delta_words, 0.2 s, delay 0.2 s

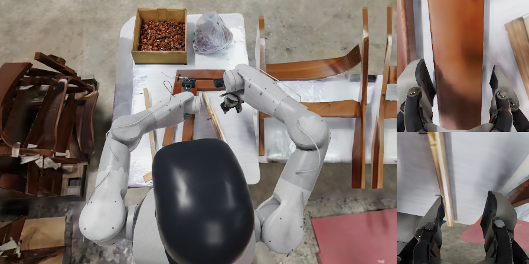R 160 983 504, 0 100 0, 94 0 33, 49. L -20 1123 615, 3 86 50, 100 0 -7, 75. Camera 1140, 1 93 37, 100 -2 0

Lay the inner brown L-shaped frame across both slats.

R right 0 open 1 L left 1 down 5 near 1 tipaway 0 close 56
